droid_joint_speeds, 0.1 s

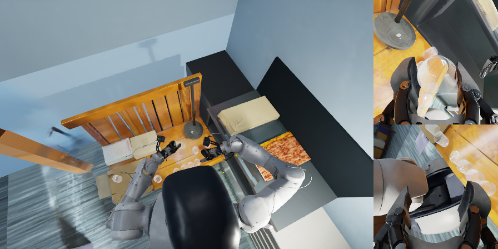R joints -19 -28 -10 -101 19 -37 44, 315 -89 284, -20 85 -50, 74 -20 -64, 75. L joints 98 -66 -68 -104 26 -10 -26, 421 68 266, 63 -73 -28, -40 -61 68, 53. Camera 57 11 1359, 42 -1 -91, -4 -100 -1

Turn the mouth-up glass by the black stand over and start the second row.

[-0.02, 0.19, 0.04, -0.02, 0.63, -0.05, -0.03, 0.40, 0.34, 0.01, -0.14, -0.24, -0.28, -0.21, 0.17, 0.90]
